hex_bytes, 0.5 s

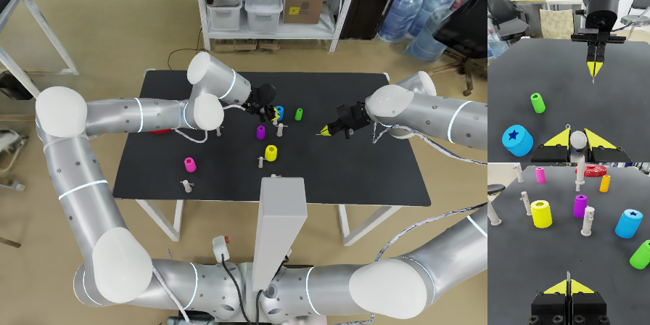R 312 896 653, -71 71 2, 2 -1 100, 2. L 110 820 678, 70 71 8, 10 1 -99, 13. Camera 969, -1 87 50, 100 1 0

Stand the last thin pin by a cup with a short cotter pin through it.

86B8488617EF80182AFFF8BD8ABB0677280B865FFF
